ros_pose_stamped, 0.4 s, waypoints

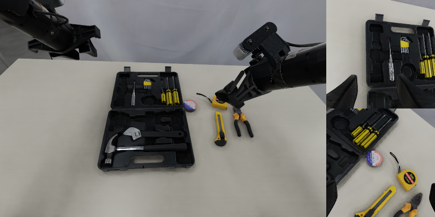R 324 -211 224, 63 26 -74, 59 -77 23, 99. L 410 174 240, 59 -19 -79, 2 -97 25, 43. Camera 17 -23 472, 66 -3 -75, 0 -100 4
right_pose: {position: {x: 0.3244, y: -0.2107, z: 0.2238}, orientation: {x: -0.869, y: -0.337, z: -0.363, w: 0.007}}
right_gripper: {position: 0.0994}
left_pose: {position: {x: 0.4100, y: 0.1741, z: 0.2400}, orientation: {x: 0.944, y: 0.046, z: 0.306, w: 0.117}}
left_gripper: {position: 0.0425}

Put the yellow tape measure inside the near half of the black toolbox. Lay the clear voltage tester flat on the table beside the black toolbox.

right_pose: {position: {x: 0.3737, y: -0.2235, z: 0.1967}, orientation: {x: -0.863, y: -0.426, z: -0.271, w: -0.020}}
left_pose: {position: {x: 0.4562, y: 0.1299, z: 0.1836}, orientation: {x: 0.966, y: 0.047, z: 0.224, w: 0.119}}
left_gripper: {position: 0.0365}
